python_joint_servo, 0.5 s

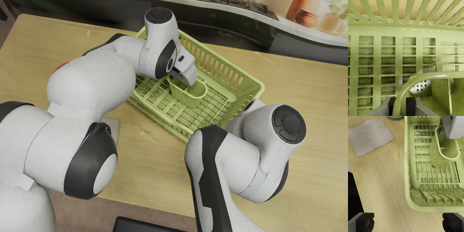R joints -3 -26 15 -154 30 136 -29, 398 -113 285, 13 27 -95, 90 -43 0, 74. L joints -9 32 -2 -103 -7 134 64, 638 80 140, -3 -11 -99, -43 -90 11, 7. Camera 154 -38 1016, 36 8 -93, 22 -98 0
right.servo_j([-0.053, -0.447, 0.261, -2.689, 0.531, 2.375, -0.509])
right.gripper.move(0.074)
left.servo_j([-0.164, 0.554, -0.042, -1.798, -0.126, 2.346, 1.121])
left.gripper.move(0.007)

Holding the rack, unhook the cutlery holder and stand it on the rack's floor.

right.servo_j([-0.058, -0.454, 0.263, -2.692, 0.535, 2.370, -0.513])
right.gripper.move(0.076)
left.servo_j([-0.163, 0.556, -0.043, -1.798, -0.126, 2.349, 1.121])
left.gripper.move(0.037)
